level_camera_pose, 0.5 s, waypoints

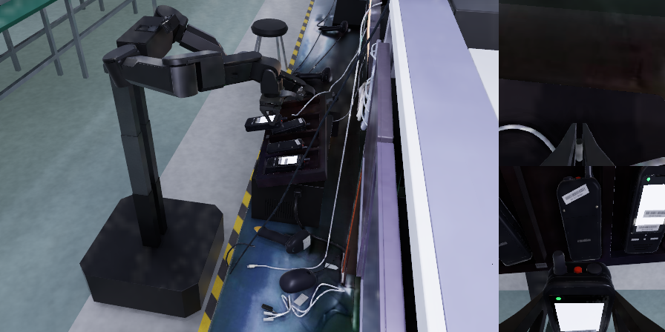R 80 788 1290, 8 100 -2, -22 0 -98, 54. L 370 1114 1797, 62 78 -6, -11 1 -99, 5. Base. Camera 1143, 0 61 79, 100 0 0
R520697573508600498478500402054 L593779699562578494489501401005 B500500500

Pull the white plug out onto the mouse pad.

R520696572508600498478500402013 L592779699562579494489501401000
